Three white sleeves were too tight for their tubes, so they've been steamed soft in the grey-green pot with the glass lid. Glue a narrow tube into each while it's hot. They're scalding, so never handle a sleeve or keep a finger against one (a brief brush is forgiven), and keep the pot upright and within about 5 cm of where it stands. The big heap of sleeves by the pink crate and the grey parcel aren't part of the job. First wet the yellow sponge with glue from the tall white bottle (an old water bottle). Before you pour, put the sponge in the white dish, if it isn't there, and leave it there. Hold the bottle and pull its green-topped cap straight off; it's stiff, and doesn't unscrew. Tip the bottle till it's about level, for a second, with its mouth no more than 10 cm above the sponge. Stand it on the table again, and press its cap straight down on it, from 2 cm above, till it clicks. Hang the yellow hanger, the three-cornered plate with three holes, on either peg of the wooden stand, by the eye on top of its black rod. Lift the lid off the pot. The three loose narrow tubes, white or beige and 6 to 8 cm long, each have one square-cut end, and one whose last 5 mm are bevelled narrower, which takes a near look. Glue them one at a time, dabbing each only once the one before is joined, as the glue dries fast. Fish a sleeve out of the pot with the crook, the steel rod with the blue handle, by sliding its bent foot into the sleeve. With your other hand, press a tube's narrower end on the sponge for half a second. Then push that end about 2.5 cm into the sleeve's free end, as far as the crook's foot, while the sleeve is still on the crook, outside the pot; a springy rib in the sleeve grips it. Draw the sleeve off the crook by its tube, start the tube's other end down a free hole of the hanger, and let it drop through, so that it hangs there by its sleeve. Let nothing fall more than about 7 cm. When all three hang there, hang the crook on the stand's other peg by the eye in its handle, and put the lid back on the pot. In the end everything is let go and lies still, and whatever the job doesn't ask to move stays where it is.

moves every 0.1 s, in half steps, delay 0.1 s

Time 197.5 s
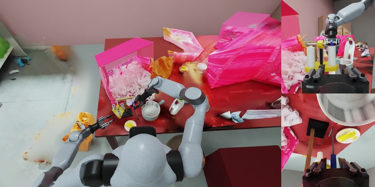C555 R486774399437569464550501413032e583682366 L451769379584503553553501415038e378734260

hold
R524480513
R544458525
R558442541500508500500
R562440542500514498500
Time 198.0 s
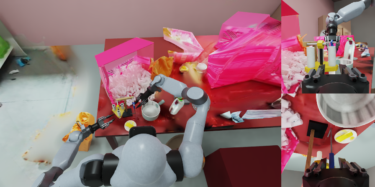C555 R492769401437569464550501413032e586679364 L451769379584503553553501415038e378734260

R572440543497524496500
R578438544497532494500
R584440543497534492507
R582438542497532492507
R573454535497528494505
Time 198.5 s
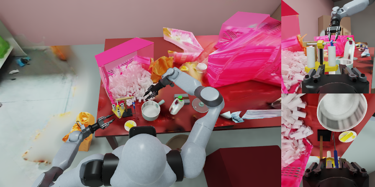C555 R513753414433572480524496403038e600670356 L451769379584503553553501415038e378734260

R566466530499526496500
R559476522497522496500
R559478522497522494500
R564484524497524494500
R566486524499522496500e536504469
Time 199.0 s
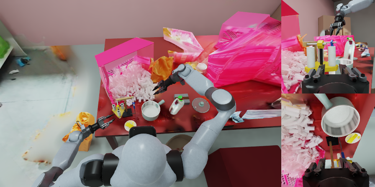C555 R527746420434574492505494400039e609665348 L451769379584503553553501415038e378734260

R567494521499522494506e537508471
R565496522497522496506
R567498519497522496500
R573504521499524494500
R573506519499524494500
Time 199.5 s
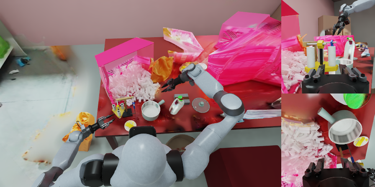C555 R545745427437578506482493402045e617666340 L451769379584503553553501415038e378734260

R571508515497522494500
R572510513497522494500
R575510514499522494500
R574512512499522494500
R572516509497522494505e525516475
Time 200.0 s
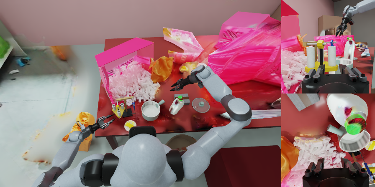C555 R563748431444581517463493408045e623667334 L451769379584503553553501415038e378734260

R571518505497522494505e525520475
R569518505497520496500
R541510503498510498500
R545512504499512496500
R559520502499518496500
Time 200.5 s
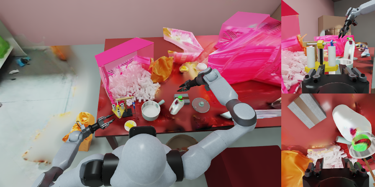C555 R576751432449583523450493414049e627669329 L451769379584503553553501415038e378734260

R573526500497522494500
R542516498497512496500
R540514501500510498500
R559522500499516496500
R574532498497520494500
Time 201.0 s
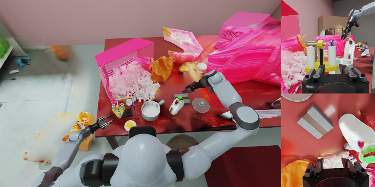C555 R591756433456585530437495422049e630671325 L451769379584503553553501415038e378734260

R568536495495518495500
R568538495497518494500
R568538493497518496500
R565542489497518496505
R563544490497518494505
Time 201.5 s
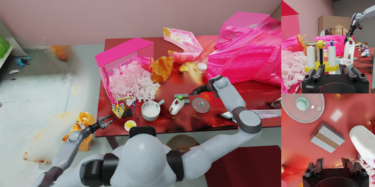C555 R607765433465587534426497433050e633674321 L451769379584503553553501415038e378734260

R561546486496516497500
R561546486496516497500
R563548488497518494500
R561550486497516494500
R537532489498510498500
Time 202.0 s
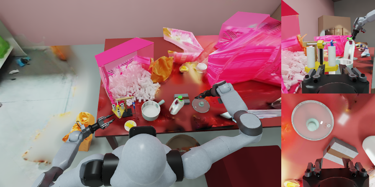C555 R622777430474589536417499444054e635678319 L451769379584503553553501415038e378734260

R539530491498510498500
R549538491497512496500
R557546486497514496500
R539532489497510496500
R533526492498508498500
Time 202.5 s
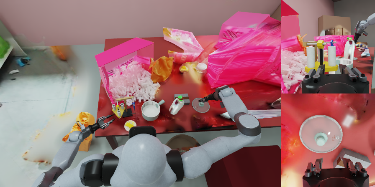C555 R632785428480591537412500452054e635681319 L451769379584503553553501415038e378734260

R529522494500508498500
R531524494499508496500
R522518495498506498500
R518516496498506500500
R516512498
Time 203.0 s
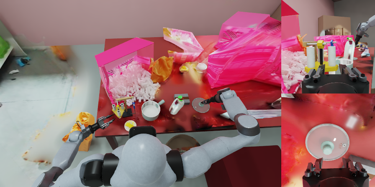C555 R638790427483591538410501457054e635682319 L451769379584503553553501415038e378734260

R514510496500504498500
R510508499
R508508497
R510510497498502500500
R510508499
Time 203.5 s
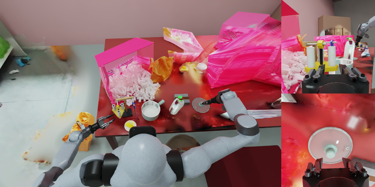C555 R641792427484591538409501459054e635683319 L451769379584503553553501415038e378734260

R504506499
hold
hold
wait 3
R497518508500502500500
R494530517
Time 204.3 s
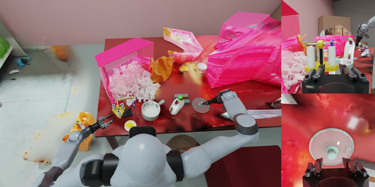C555 R641793427484591537408501460054e634683321 L451769379584503553553501415038e378734260

R494534517
R501518510
R503516506
R501516508
R497516508
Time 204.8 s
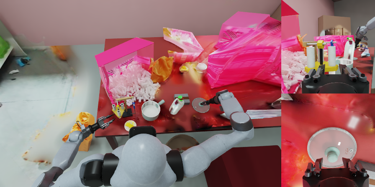C555 R640799430485591537408501460054e632686325 L451769379584503553553501415038e378734260

R499512506
R501510506
R501512506
R499510506
R499510506
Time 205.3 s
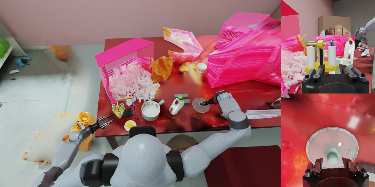C555 R640803431485592537408501460054e631688328 L451769379584503553553501415038e378734260

R499506504
R500502502502500498460
R500500502502500500460
R498498500500500500460
R500498500500500500466
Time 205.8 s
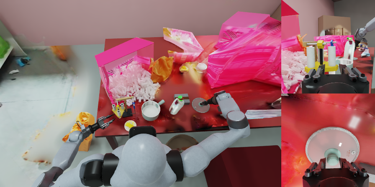C555 R640804432485591538408502460035e631688328 L451769379584503553553501415038e378734260

R500498500500500500466
R500498502500500500466
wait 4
R500470500
R500442500
R482438486
R461454467504500501490
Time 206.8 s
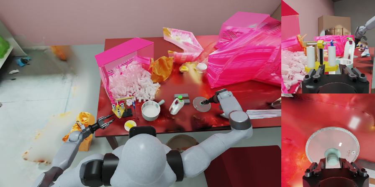C555 R640797431486592537408502461035e632686325 L451769379584503553553501415038e378734260

R445474451
R439482450503498506490
R439488454503498506490
R443488451
R441488449504498503490
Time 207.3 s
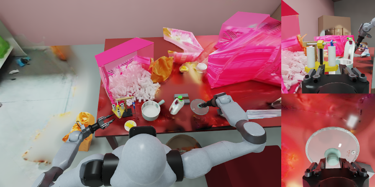C555 R630792419485591539408501461035e639684308 L451769379584503553553501415038e378734260

R442486455504498503490
R441486453503498504490
R439482454504498503490
R444486455504498503490
R443486453
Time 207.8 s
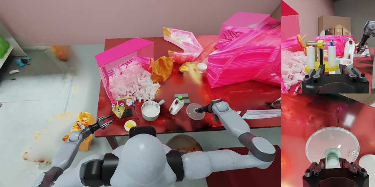C555 R617790406483590541408500461035e643688291 L451769379584503553553501415038e378734260

R441484453504498503490
R444484455504500503490
R445486453504500503490
R443482451504498503490
R445484453e496502452
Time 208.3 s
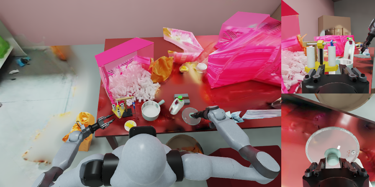C555 R605787394482589543408499462035e643695276 L451769379584503553553501415038e378734260

R444484455504498503490e495490458
R445486449
R449490448502500502490
R440484459
R433482463502496502490e498480482
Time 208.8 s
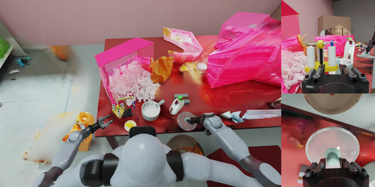C555 R594785382481587545408499462035e641696266 L451769379584503553553501415038e378734260

R440484470e499470492
R441482484500494500490
R433476495498494498490
R434476501498494498490
R433474509500494500490e509482553
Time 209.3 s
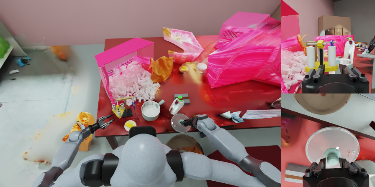C555 R577780377479588543409499459035e642692270 L451769379584503553553501415038e378734260

R431472515500494500490e509482565
R434474517498494500490
R436474521
R437472528500498502490
R437472528
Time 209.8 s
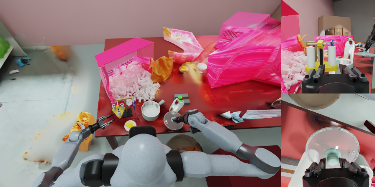C555 R563775380478589540410497457035e643690284 L451769379584503553553501415038e378734260

R442478534500498502490
R440480538
R447482539500500502490
R447490541500502500490
R445496546501504496490
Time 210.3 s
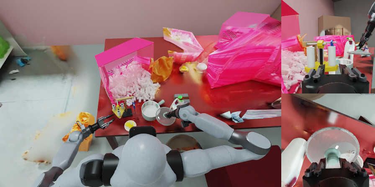C555 R548771388476589539410495457035e640689304 L451769379584503553553501415038e378734260

R447498543
R447502543499500496490
R448506547499502494490
R447504545499502496490
R449506545499502496490
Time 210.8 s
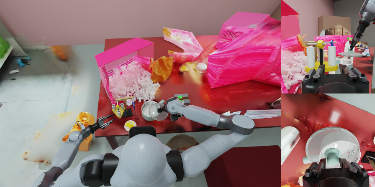C555 R534772399480590538409498458035e631687327 L451769379584503553553501415038e378734260

R450506547499504494490
R451504543
R472502530
R481508523500502498490
R479512521e468484532
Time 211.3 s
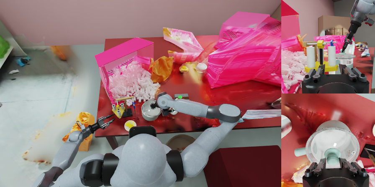C555 R524774408484591538408501460035e620686343 L451769379584503553553501415038e378734260

R476512519500500498490e466482533
R492506515
R499510506
R500514502
R500516500
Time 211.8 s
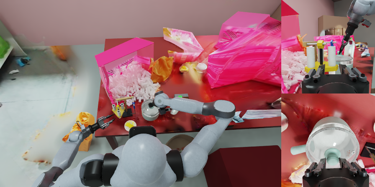C555 R520778411485591538408501460035e615685347 L451769379584503553553501415038e378734260

R500512500e493490505
R500510502e493486505
R502508502
R501510504
R500508502
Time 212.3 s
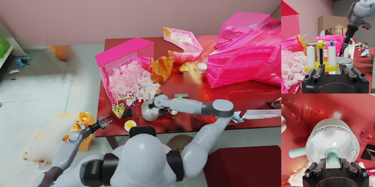C555 R520780411485591537408501460035e615684348 L451769379584503553553501415038e378734260

R500506500
hold
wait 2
R500500500500502500520
R500500500500500500520
R500500500500500498518
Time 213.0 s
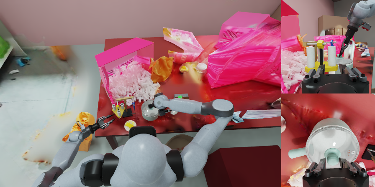C555 R520781411485591538408501460049e614684348 L451769379584503553553501415038e378734260

R502500500500500498506
hold
hold
hold
R506472487
R511446476
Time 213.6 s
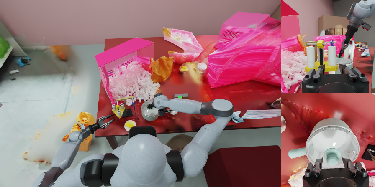C555 R521781410486592538408502460054e614684348 L451769379584503553553501415038e378734260

R508428473
R508430471
R504456481
R499484494
hold
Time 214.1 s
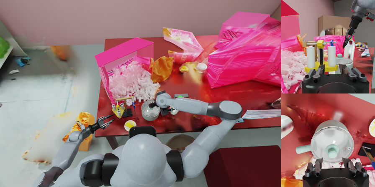C555 R523768405486591538408502460054e619678343 L451769379584503553553501415038e378734260

hold
hold
hold
hold
hold
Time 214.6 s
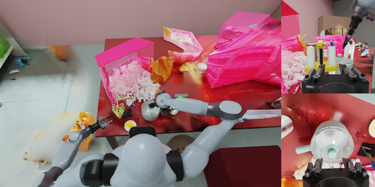C555 R523768405486591538408502460054e619678343 L451769379584503553553501415038e378734260

hold
hold
hold
hold
hold
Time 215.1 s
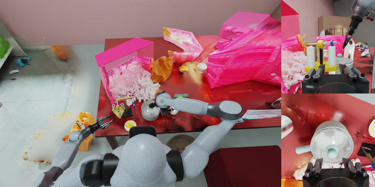C555 R523768405486591538408502460054e619678343 L451769379584503553553501415038e378734260

hold
hold
hold
hold
hold
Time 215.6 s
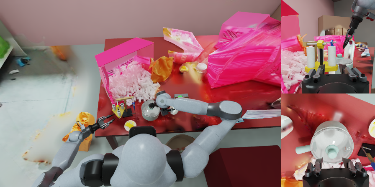C555 R523768405486591538408502460054e619678343 L451769379584503553553501415038e378734260

done
